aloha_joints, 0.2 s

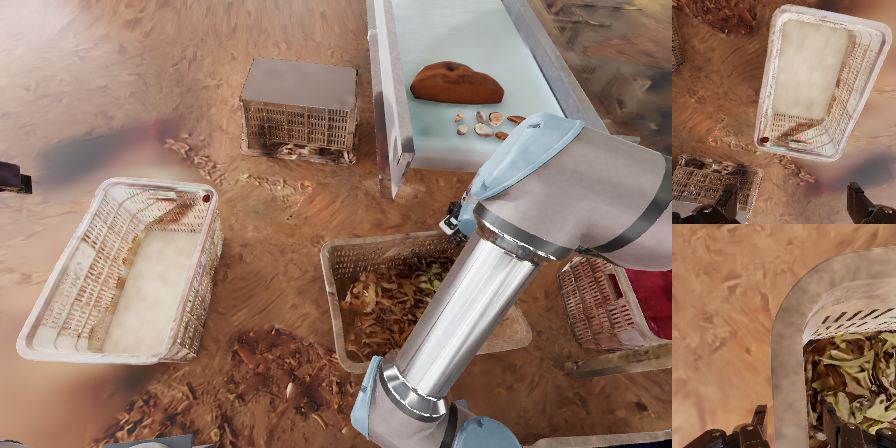R joints 54 -52 110 -148 -90 -126, 534 -510 237, -1 0 -100, -100 -1 1, 48. L joints 73 -127 111 -102 -82 -16, 373 348 762, 49 0 -87, -3 100 -2, 88. Camera 92 -35 1102, 50 -11 -86, -11 -99 6
[1.271, -2.209, 1.941, -1.782, -1.426, -0.287, 1.00, 0.940, -0.908, 1.928, -2.589, -1.579, -2.193, 0.55]

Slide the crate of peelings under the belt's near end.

[1.271, -2.209, 1.941, -1.782, -1.426, -0.287, 1.00, 0.939, -0.894, 1.925, -2.600, -1.579, -2.194, 0.55]
